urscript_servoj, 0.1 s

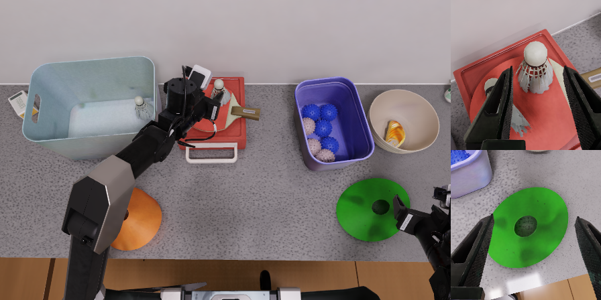R joints -22 63 -38 12 7 -1, 248 -403 209, 71 -20 -67, -27 -96 0, 73. L joints -29 131 -105 -2 2 2, 549 45 184, 78 -41 -48, -46 -89 1, 49. Camera 121 6 873, 36 0 -93, 0 -100 0
servoj([-0.3871, 1.0946, -0.6712, 0.2108, 0.1154, -0.0235]) # right
rq_move(58) # right
servoj([-0.4997, 2.2817, -1.8345, -0.0342, 0.0303, 0.0389]) # left
rq_move(122) # left

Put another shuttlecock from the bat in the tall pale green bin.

rq_move(56) # right
servoj([-0.4942, 2.4235, -2.0583, 0.0563, 0.0203, 0.0440]) # left
